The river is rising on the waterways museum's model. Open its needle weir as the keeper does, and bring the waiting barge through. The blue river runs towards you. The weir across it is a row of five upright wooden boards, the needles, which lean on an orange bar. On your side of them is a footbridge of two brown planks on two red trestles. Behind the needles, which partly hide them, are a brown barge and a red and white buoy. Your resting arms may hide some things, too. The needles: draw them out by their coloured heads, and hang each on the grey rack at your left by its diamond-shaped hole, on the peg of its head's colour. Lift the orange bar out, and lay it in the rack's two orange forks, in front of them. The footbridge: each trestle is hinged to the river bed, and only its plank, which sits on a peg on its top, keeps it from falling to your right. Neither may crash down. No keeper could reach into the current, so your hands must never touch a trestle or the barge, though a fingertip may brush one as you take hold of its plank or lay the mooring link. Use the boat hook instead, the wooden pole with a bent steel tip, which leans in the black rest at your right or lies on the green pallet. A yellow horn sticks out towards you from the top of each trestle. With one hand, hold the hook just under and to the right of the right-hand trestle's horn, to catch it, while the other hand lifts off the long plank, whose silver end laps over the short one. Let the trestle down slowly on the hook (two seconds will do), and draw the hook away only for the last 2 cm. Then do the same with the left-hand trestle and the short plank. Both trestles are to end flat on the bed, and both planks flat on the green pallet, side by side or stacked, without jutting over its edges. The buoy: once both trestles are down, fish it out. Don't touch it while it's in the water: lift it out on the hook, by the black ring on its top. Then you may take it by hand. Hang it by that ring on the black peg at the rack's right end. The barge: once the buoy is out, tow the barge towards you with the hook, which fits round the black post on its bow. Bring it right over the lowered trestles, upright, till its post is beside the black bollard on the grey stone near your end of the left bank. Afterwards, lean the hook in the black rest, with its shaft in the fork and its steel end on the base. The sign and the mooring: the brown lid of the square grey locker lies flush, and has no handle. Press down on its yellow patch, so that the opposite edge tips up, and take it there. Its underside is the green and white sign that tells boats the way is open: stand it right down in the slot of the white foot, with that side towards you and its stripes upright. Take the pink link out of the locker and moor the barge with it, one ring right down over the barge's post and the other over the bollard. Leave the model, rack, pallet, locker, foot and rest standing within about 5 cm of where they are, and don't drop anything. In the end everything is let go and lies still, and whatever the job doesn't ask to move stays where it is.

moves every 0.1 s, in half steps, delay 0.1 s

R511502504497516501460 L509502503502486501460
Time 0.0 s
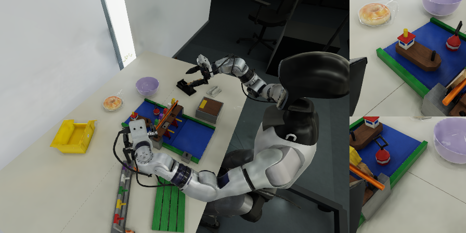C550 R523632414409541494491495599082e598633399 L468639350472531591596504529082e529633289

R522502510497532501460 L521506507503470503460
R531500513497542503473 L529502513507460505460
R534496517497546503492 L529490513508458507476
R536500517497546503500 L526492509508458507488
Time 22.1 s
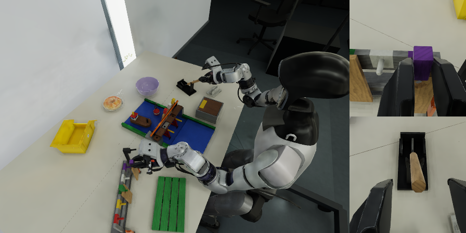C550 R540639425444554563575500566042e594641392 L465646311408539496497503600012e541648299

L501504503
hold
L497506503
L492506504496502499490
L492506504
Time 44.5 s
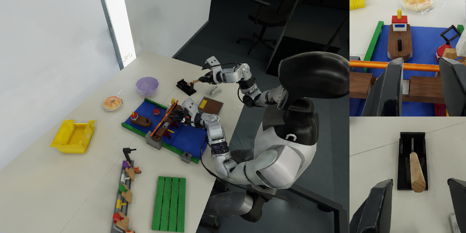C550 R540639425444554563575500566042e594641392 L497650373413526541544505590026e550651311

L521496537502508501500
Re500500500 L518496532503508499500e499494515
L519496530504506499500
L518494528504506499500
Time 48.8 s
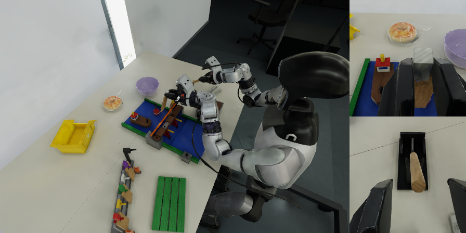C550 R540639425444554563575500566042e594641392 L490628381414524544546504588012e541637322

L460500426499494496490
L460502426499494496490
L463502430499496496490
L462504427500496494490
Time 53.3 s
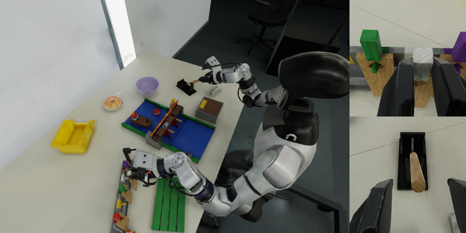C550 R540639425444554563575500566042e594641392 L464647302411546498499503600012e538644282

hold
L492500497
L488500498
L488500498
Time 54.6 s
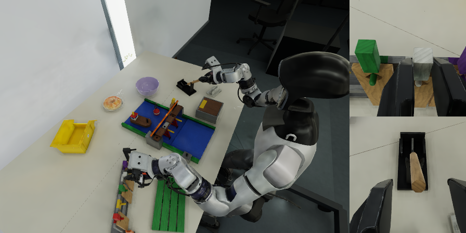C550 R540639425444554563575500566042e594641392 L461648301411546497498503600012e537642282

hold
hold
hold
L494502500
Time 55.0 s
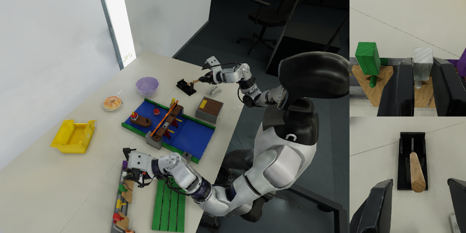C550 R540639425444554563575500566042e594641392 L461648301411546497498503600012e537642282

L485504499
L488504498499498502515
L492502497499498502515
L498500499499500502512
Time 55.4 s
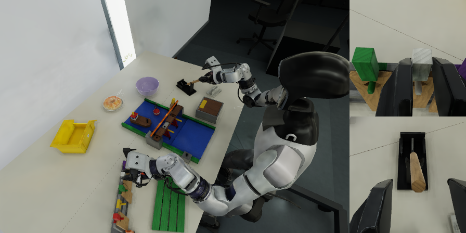C550 R540639425444554563575500566042e594641392 L459648301411545496497503600024e536642282

hold
hold
hold
hold
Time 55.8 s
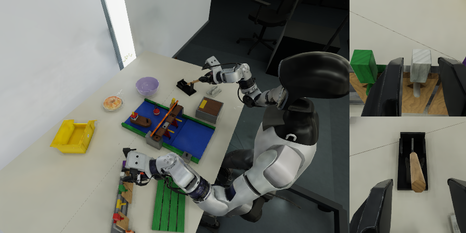C550 R540639425444554563575500566042e594641392 L459648301411545497498503600026e537642282

L530498500
L560492504
L569488533502508501500
L558486557502514505500
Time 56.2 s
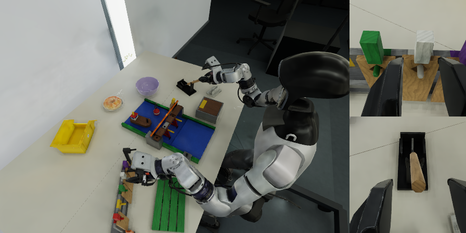C550 R540639425444554563575500566042e594641392 L465648301411545496498504600026e539644283

L551492567502518505500
L546498574502520507500
L544502579502522507500
L541502582502522507500
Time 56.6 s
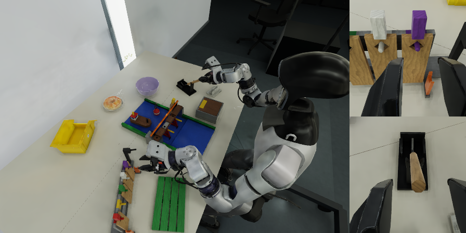C550 R540639425444554563575500566042e594641392 L474646315409542508509502600026e542648287

L528502559501514504500
L528502559501514504500
L532502566501516504500
L539500582502520507500
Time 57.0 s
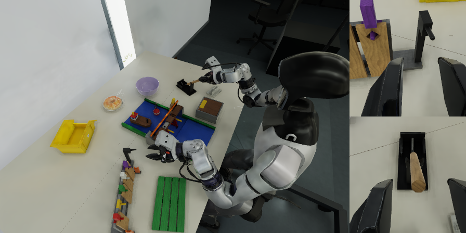C550 R540639425444554563575500566042e594641392 L478646324409539515517502599026e544650290

L529498561501514504500
L529498561502514507500
L533498569502518507500
L539500582502520507500
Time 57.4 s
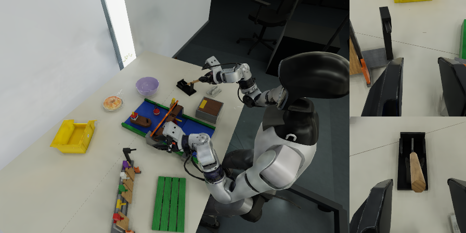C550 R540639425444554563575500566042e594641392 L483646336409535524526502597026e545651294

L530500564501516504500
L528502563501514503500
L530504570501514503500
L536506583502514505500
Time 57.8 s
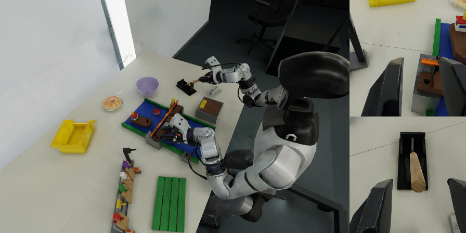C550 R540639425444554563575500566042e594641392 L487646346411533530533503594026e546651297

L528506563501510504500
L527506563501510504500
L530504572501512503500
L536504585503514503500
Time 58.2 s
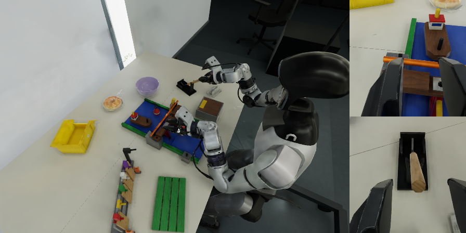C550 R540639425444554563575500566042e594641392 L492647359412531537539504592026e547651303

L528504563501512503500
L528506563501512504500
L532504571501512504500
L537504581502514505500
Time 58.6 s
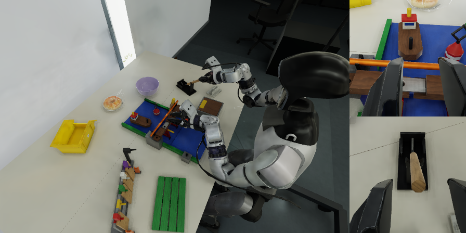C550 R540639425444554563575500566042e594641392 L496648369414529541544504590026e547650308

L528502563501512504500
Re500500500 L517500536501506503500e506496519
L518498534501506503500e508494520
L521498542503508503500
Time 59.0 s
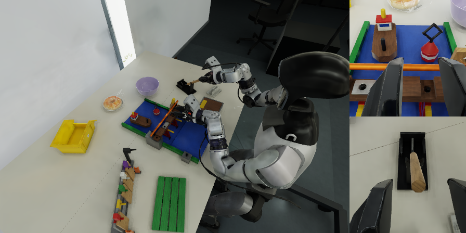C550 R540639425444554563575500566042e594641392 L499650378415528545548505587026e548649313

Re500500500 L519496536501508503500e502492518
L518496534502506501500
Re500500500 L515496522e494492511
L517498525503506499500
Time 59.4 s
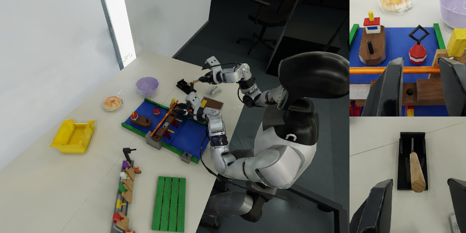C550 R540639425444554563575500566042e594641392 L501650383416527548551505586026e548648315

L518498528502506501500
Re500500500 L517496525e500494513
L515496522
L513496522502506501500
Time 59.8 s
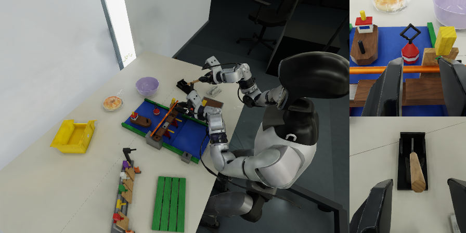C550 R540639425444554563575500566042e594641392 L502650385417526549552506585026e548647317

L515498522502506501500
Re500500500 L514494520502506501500e499494508
L516492521504506501500
L515494522504506499500
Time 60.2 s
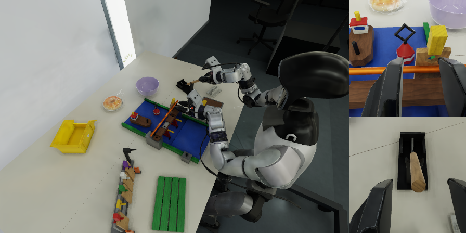C550 R540639425444554563575500566042e594641392 L503650387417526550553506585026e548646317

L514496520
L513494517
L511492512
L511492510
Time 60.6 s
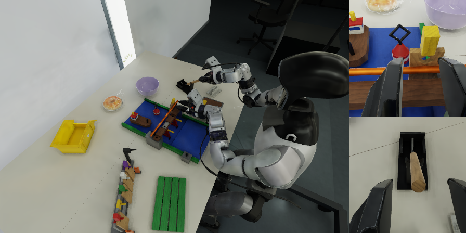C550 R540639425444554563575500566042e594641392 L503651388418526550553505584026e548646318

L511492510
L511492510
L508492507
L505496504
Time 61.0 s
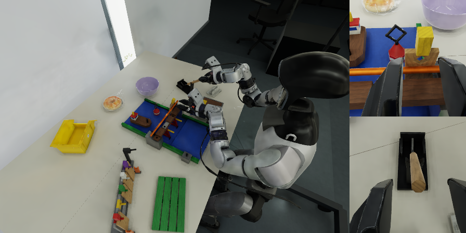C550 R540639425444554563575500566042e594641392 L504650389418525552554505584026e548645319

L503496503
hold
hold
hold
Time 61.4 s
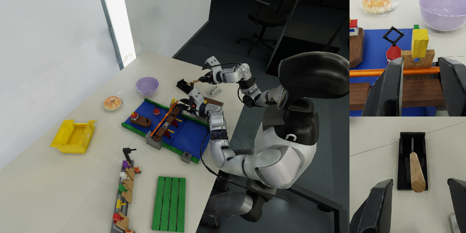C550 R540639425444554563575500566042e594641392 L505650390418525552555504584026e548645319

hold
L479504512
L459508526499498502500
L455512526
L462514518
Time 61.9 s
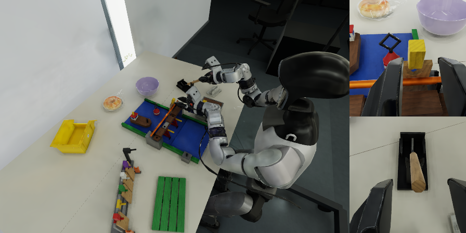C550 R540639425444554563575500566042e594641392 L500650394418524552555505583026e547643321

L477512505
L487506500
L494502498501498498474
L494500498500498500474
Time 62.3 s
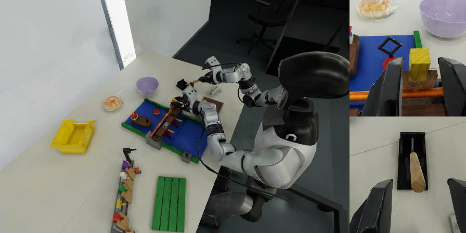C550 R540639425444554563575500566042e594641392 L498651395418525552554505584020e546641323

L494500498498498499486
L498500499500500500488
L498500499500500500488
L500500500500500500488
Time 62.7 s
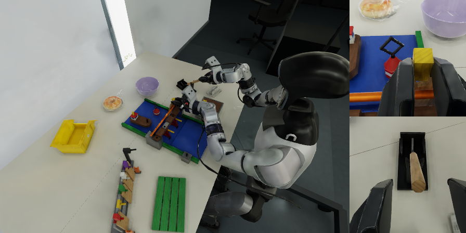C550 R540639425444554563575500566042e594641392 L498651394418525551554505584012e546641323

L498476499
L500452500
L500412500
L501390498
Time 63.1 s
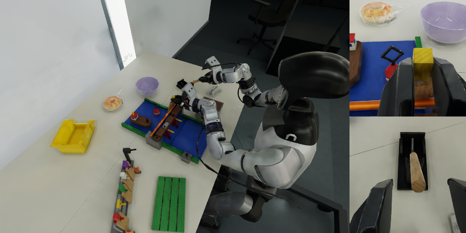C550 R540639425444554563575500566042e594641392 L497646395418524551554506584012e545639324

L485396469499498496490
L471416439500496494490
L461454420498494495490
L460478422499496496490
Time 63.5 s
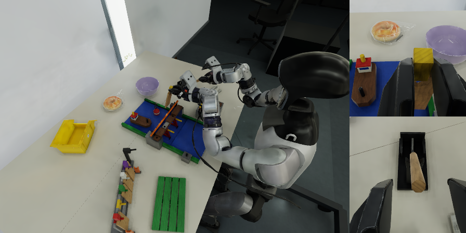C550 R540639425444554563575500566042e594641392 L494629389417525550552505585012e540634324

L463496425499496496490
L476502449
L475498451501498498490
L468500442499496496490
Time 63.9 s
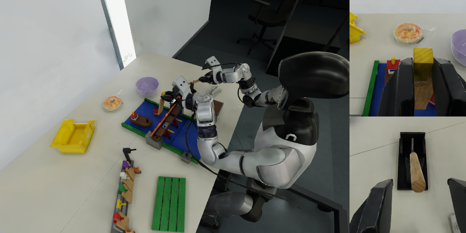C550 R540639425444554563575500566042e594641392 L488627377416526547550505587012e536636317

L460502426499494496490e488512462
L475502451e496510475
L474502448
L466502439499496497490
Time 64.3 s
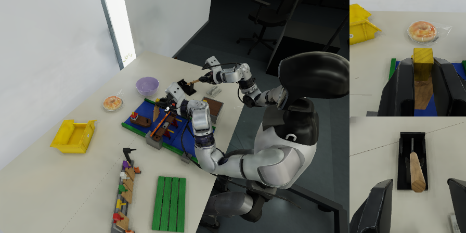C550 R540639425444554563575500566042e594641392 L483627367415527545548504588012e534637312

L459504424499494497490
L475502451
L478504448499498496490
L477506439499498496490
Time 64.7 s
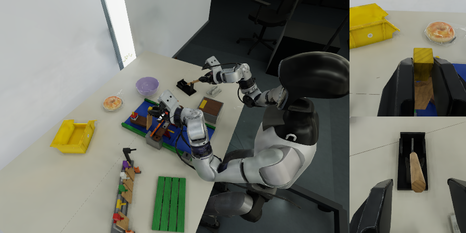C550 R540639425444554563575500566042e594641392 L477627357414528542545504589012e532638305

L469508421499494496490
L479504446
L488506445499494496490
L492512433500490494490
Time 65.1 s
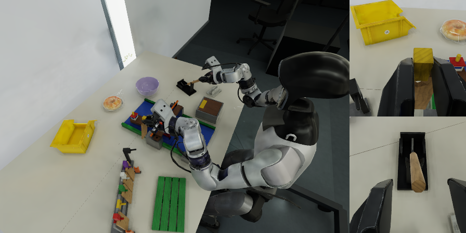C550 R540639425444554563575500566042e594641392 L473628346413529540542503591012e532639298

L488516413498484493490
L492510440499488496490
L496510439499490496490
L499516432498488493490
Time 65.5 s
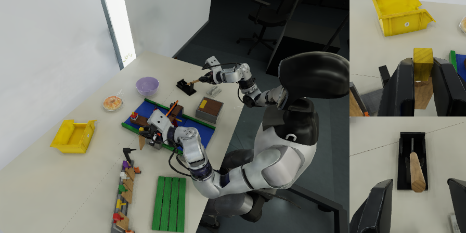C550 R540639425444554563575500566042e594641392 L471630334411532533536502593012e533640293

L499520413498484493490
L500514441499490496490e509500450
L501512439499490496490e511496445
L500514434499488496490
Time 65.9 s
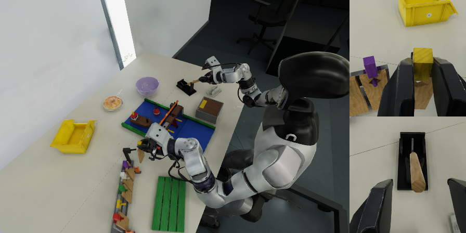C550 R540639425444554563575500566042e594641392 L471633322410535526529503596012e535641286

L502520422499486491490
L500510441499488496490
L501510439499490496490
L500516428499488496490e526496452
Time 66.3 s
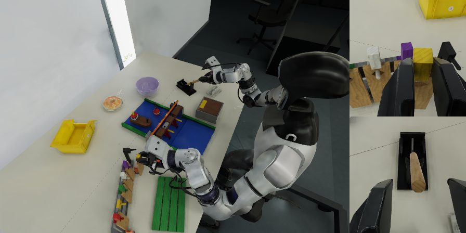C550 R540639425444554563575500566042e594641392 L471636310410538519521502598012e539641278

L502518411498484493490e531492443
L501508439501488496490
L499506442501490496490
L499512432499488496490
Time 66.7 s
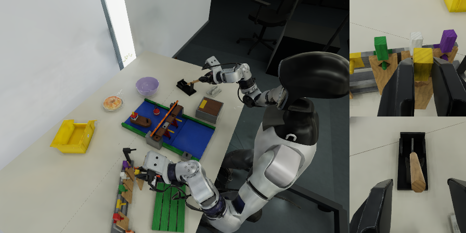C550 R540639425444554563575500566042e594641392 L472639299410541513515502599012e543641271

L498516416498484495490
L497512431498486495490
L487512447499490497490
L481514459499492497490
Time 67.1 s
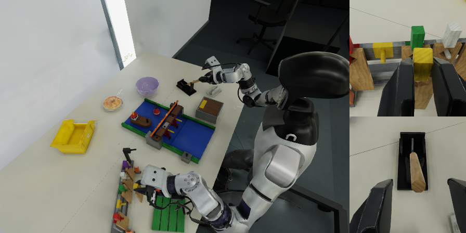C550 R540639425444554563575500566042e594641392 L472642289411544508510501600012e546641268

L477516462497492497490
L480514467496492499490
L484514473496494499490
L487512476
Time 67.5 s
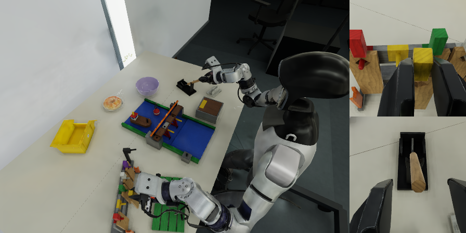C550 R540639425444554563575500566042e594641392 L468644286411544506507501600012e546640267

L489512477
L489510477497496497490
L489510477497496497490
L492506480
